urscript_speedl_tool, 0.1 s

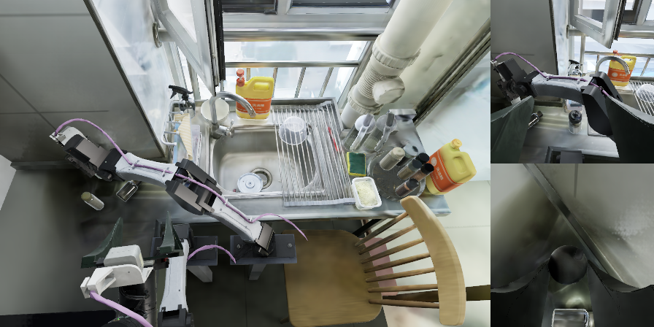R -510 812 447, -72 51 47, 54 -2 84, 43. L -182 503 150, -13 -18 97, 99 0 14, 87. Camera 962, 2 88 48, 100 -2 0

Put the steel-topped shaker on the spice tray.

speedl(in_tool([0.012, 0.000, 0.002, -0.01, 0.02, 0.02]), a=5) # right
rq_move(255) # right
speedl(in_tool([0.000, 0.000, 0.000, 0.00, 0.00, 0.00]), a=5) # left
rq_move(0) # left
